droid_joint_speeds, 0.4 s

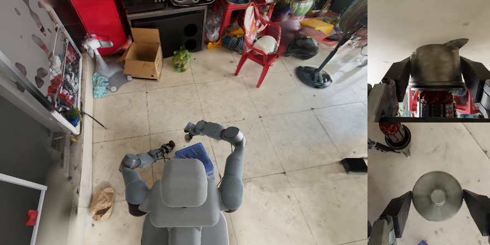R joints 18 73 -99 59 79 -22 -21, 582 -34 164, 15 35 -92, 91 -41 -1, 62. L joints 16 -65 89 -42 97 24 -7, 560 120 17, 59 -54 -60, 67 74 0, 53. Camera -103 -7 1639, 49 0 -87, -1 -100 -1

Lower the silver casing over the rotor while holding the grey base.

[0.03, 0.08, 0.05, 0.05, 0.05, -0.09, 0.07, 0.79, 0.01, 0.01, -0.02, 0.00, 0.02, -0.01, 0.00, 0.88]
